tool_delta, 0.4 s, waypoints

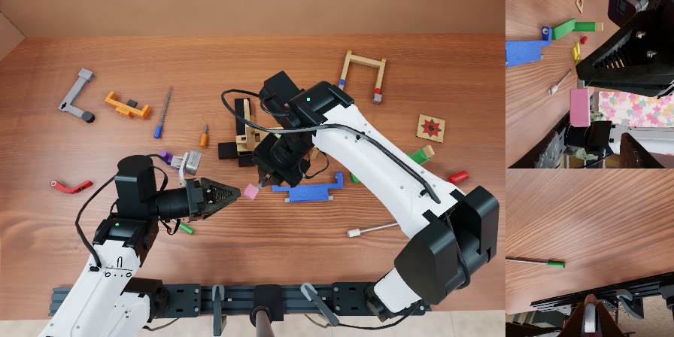R 24 625 178, -38 89 -26, 78 16 -60, 8. L -42 609 143, 96 22 19, 23 -97 0, 41. Camera 787, 0 95 31, 100 0 0

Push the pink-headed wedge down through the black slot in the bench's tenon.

R500500500500500500492 L501493525502501492499
